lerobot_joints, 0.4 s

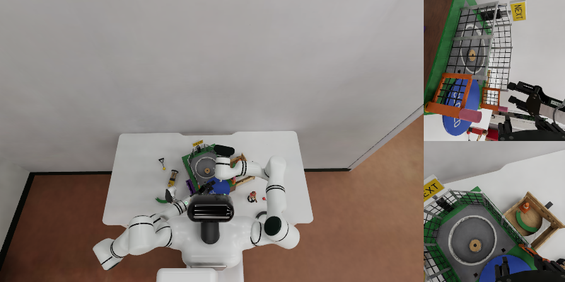R joints 74 98 -127 -96 -124 -101 278, 347 -61 221, 29 -3 -96, -20 -98 -3, 48. L joints 15 -92 145 125 177 11 -286, 260 3 255, 60 -72 -33, 25 -22 94, 46. Camera -129 -25 1441, 48 2 -88, -1 -100 -2
{"right_j1.pos": 74.2, "right_j2.pos": 97.9, "right_j3.pos": -127.0, "right_j4.pos": -96.0, "right_j5.pos": -123.9, "right_j6.pos": -101.3, "right_j7.pos": 278.0, "right_grip.pos": 81, "left_j1.pos": 15.2, "left_j2.pos": -91.6, "left_j3.pos": 144.6, "left_j4.pos": 124.8, "left_j5.pos": 177.3, "left_j6.pos": 11.2, "left_j7.pos": -285.9, "left_grip.pos": 79}

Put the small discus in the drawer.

{"right_j1.pos": 79.7, "right_j2.pos": 105.2, "right_j3.pos": -130.2, "right_j4.pos": -82.7, "right_j5.pos": -127.8, "right_j6.pos": -95.0, "right_j7.pos": 273.5, "right_grip.pos": 83, "left_j1.pos": 29.0, "left_j2.pos": -95.5, "left_j3.pos": 149.9, "left_j4.pos": 111.4, "left_j5.pos": 170.3, "left_j6.pos": -13.0, "left_j7.pos": -268.1, "left_grip.pos": 77}
